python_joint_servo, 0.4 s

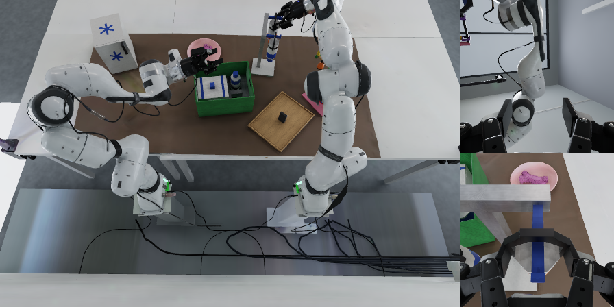R joints 21 34 -31 -72 68 98 -99, 741 -202 270, 10 76 -65, 99 -13 0, 61. L joints -101 -43 75 -143 -99 122 60, 434 66 372, 10 -92 38, -4 37 93, 61. Camera -310 20 1193, 36 -1 -93, 1 -100 1
right.servo_j([0.372, 0.589, -0.532, -1.253, 1.180, 1.714, -1.722])
right.gripper.move(0.061)
left.servo_j([-1.759, -0.752, 1.311, -2.501, -1.736, 2.125, 1.049])
left.gripper.move(0.061)

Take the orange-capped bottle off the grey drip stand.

right.servo_j([0.367, 0.585, -0.534, -1.225, 1.171, 1.697, -1.697])
right.gripper.move(0.022)
left.gripper.move(0.060)
